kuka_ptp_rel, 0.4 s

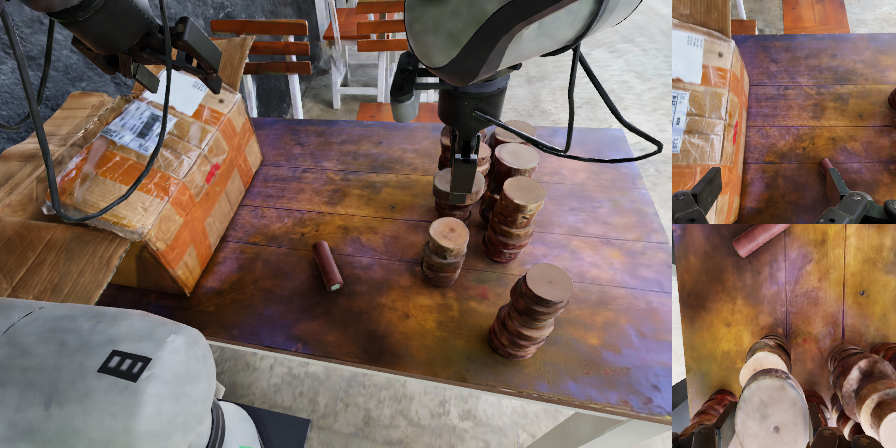R joints 34 -7 1 -136 -1 126 -55, 384 -18 220, -2 -3 -100, 100 0 -2, 59. L joints 4 -64 6 -162 1 125 7, 350 339 385, 47 -1 -88, 0 -100 2, 88. Camera -38 25 617, 61 23 -76, 22 -97 -11

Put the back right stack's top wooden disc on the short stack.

R: PTP_REL {A1 0.23, A2 2.25, A3 0.52, A4 -2.53, A5 -0.06, A6 4.80, A7 0.65}
R: GRIP(18.5)
